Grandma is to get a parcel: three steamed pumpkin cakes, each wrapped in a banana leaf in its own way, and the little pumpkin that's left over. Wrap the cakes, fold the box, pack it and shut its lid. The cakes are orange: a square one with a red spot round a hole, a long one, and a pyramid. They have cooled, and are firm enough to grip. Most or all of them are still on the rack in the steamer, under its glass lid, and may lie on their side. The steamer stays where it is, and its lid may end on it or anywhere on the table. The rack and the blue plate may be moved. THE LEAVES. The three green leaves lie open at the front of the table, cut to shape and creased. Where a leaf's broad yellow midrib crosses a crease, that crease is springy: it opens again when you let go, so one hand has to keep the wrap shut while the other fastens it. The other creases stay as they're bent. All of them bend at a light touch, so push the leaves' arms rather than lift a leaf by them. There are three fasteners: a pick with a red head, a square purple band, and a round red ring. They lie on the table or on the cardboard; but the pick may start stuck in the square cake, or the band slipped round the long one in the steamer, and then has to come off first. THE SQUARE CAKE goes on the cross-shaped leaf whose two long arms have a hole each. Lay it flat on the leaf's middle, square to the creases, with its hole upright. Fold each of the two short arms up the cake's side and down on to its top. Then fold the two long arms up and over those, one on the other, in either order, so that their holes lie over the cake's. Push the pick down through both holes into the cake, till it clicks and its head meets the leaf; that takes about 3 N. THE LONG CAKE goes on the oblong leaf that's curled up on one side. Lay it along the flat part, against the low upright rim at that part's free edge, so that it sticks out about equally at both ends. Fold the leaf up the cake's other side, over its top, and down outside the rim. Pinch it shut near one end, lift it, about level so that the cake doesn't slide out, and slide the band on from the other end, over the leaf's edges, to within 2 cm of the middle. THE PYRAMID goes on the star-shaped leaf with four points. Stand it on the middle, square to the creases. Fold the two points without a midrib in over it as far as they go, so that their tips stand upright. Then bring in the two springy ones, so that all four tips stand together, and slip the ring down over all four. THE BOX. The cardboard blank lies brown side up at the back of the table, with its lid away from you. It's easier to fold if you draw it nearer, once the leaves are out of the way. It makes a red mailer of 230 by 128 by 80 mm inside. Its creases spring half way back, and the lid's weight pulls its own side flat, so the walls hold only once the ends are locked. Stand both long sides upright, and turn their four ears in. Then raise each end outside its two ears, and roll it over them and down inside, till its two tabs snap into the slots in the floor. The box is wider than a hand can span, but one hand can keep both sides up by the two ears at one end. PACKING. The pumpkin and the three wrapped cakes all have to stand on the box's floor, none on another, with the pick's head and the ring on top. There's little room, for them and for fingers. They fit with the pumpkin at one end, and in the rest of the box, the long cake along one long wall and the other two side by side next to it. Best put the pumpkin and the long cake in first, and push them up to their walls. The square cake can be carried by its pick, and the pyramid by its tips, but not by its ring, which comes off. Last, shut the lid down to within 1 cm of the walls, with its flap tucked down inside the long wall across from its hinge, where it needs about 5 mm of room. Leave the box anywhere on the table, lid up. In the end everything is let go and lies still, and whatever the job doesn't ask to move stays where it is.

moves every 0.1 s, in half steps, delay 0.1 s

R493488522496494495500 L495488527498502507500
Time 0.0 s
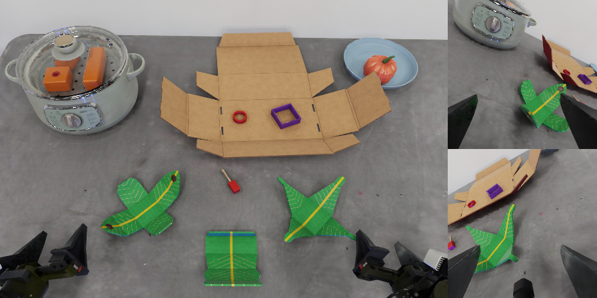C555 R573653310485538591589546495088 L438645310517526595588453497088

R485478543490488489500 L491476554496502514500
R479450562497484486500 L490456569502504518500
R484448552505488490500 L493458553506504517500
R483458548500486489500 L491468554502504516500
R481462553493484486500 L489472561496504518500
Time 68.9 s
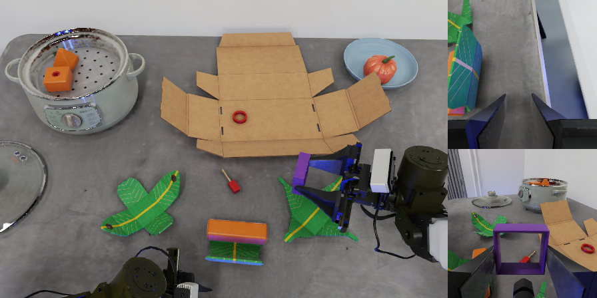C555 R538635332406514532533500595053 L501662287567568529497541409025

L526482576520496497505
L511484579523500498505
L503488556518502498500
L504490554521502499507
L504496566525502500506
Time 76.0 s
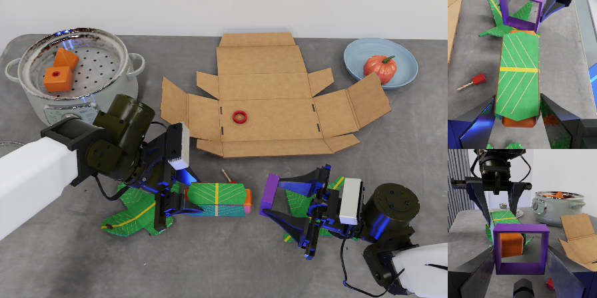C555 R523636322405503530530498595053 L496639322567574502505498400043

R492500494499502503490 L501470508504502494490
R492502494 L500472506504502494490
R494500496499502503490 L500476506504502494490
L504482505504502494490
L506484504504502494490
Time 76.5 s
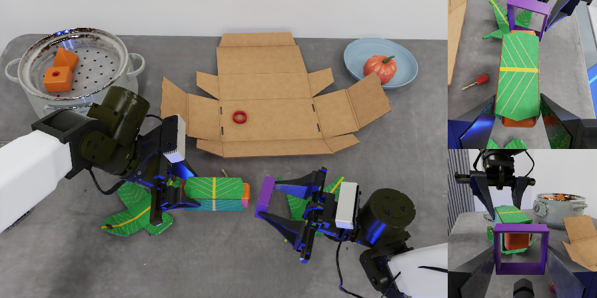C555 R521636321405501530530498595053 L495636322567574503505499400043

L506484504504502494490
L506484504504502494490
L506486504504502494490
L506486504504502494490
L506486504504502494490
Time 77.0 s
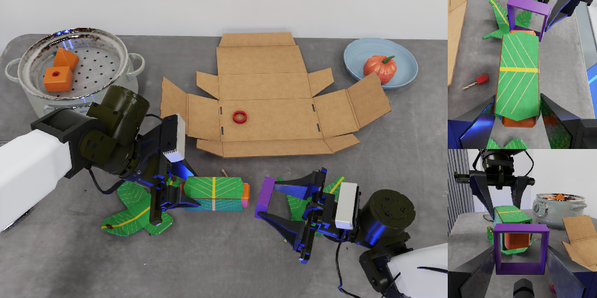C555 R521636321405501531531499595053 L495636322567574502505498400043

L506486504504502494490
L506486504504502494490
L506486504504502494490
L506488504504500494490
L504492505
L501496504
hold
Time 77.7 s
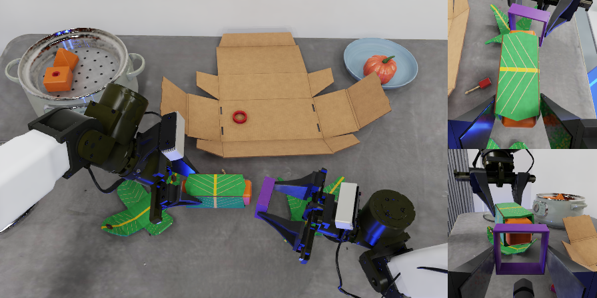C555 R521636321405501531531499595053 L495634323569573503505500400043

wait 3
R498496501501500497490
R494492500502502493490
R490488501503504490490
R493492505502504493490
R493498505501504496490
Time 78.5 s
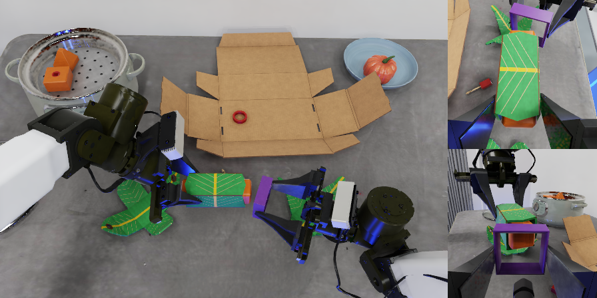C555 R520635320405504532532498595053 L495634323569572504505501400043

R489496504
R491492503
R491494505
R487494507
R489496506
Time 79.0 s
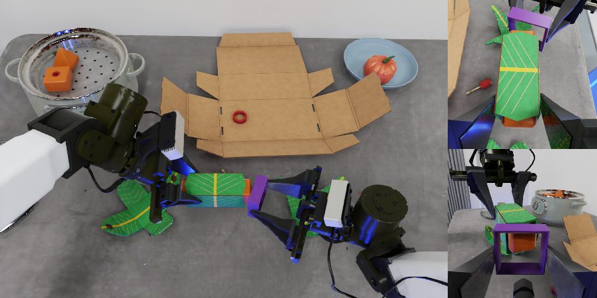C555 R518635321406505533533498594053 L495634323569572504505501400043

R491498505
R487498505
R491496505
R497496503
R499496503
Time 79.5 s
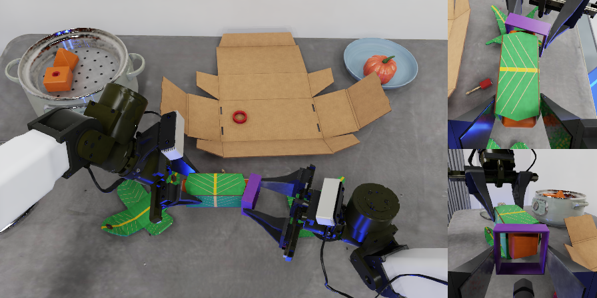C555 R516635321406506533533498594053 L495634323569572504505501400043

R499496509
R496496514504498499490
R498496513
R494498508502482499490
R491500505501466497490
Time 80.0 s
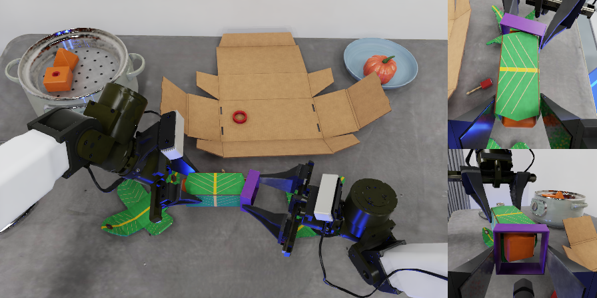C555 R515635323405506531531498595053 L495634323569572504505501400043

R488500502501466497490
R487500500500472500490
R489500500500478500490
R489500500502484499490
R487500498502490499490
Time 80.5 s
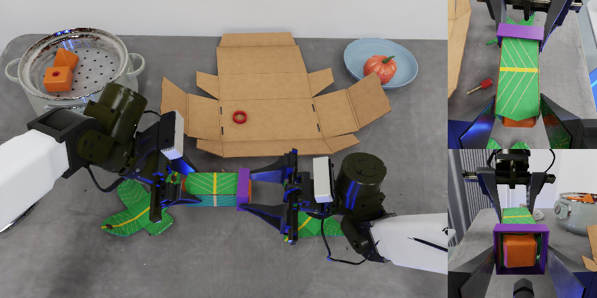C555 R512635323401506509509498600053 L495634323569572504505501400043

R485500499502492499490
R485498499502492499490
R485500501500494500490
R485500501
R485498499
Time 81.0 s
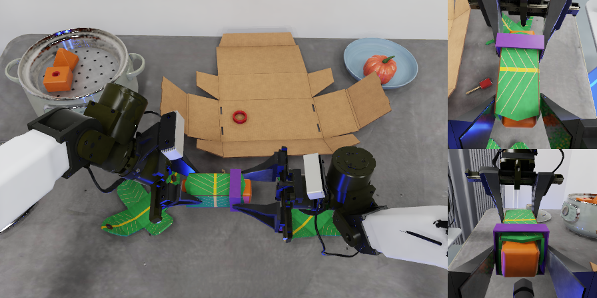C555 R508635323400506503503498600053 L495634323569573504505500400043

R485498501
R486498503
R484498502
R484498502
R485498501
